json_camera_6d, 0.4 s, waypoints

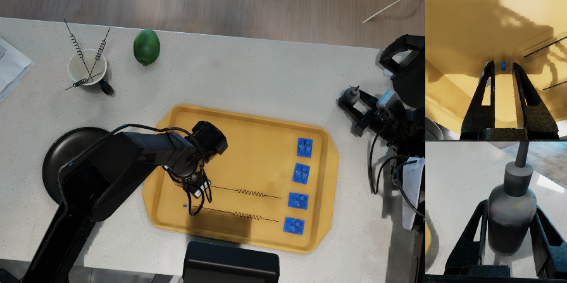R 316 -102 1124, -69 -63 35, 71 -68 19, 34. L -56 91 1115, 1 25 97, 75 64 -17, 16. Camera 1118, 0 -26 -96
{"right": {"position": [0.316, -0.102, 1.124], "rotation": [-0.121, -0.381, -0.917, 0.713, -0.676, 0.187], "gripper": 0.034}, "left": {"position": [-0.056, 0.091, 1.115], "rotation": [0.665, -0.726, 0.179, 0.747, 0.642, -0.173], "gripper": 0.016}}

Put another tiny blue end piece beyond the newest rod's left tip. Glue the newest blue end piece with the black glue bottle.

{"right": {"position": [0.214, -0.068, 1.089], "rotation": [-0.068, -0.729, -0.681, 0.730, -0.501, 0.464], "gripper": 0.022}, "left": {"position": [-0.093, 0.035, 1.091], "rotation": [0.669, -0.720, 0.185, 0.744, 0.645, -0.176], "gripper": 0.028}}
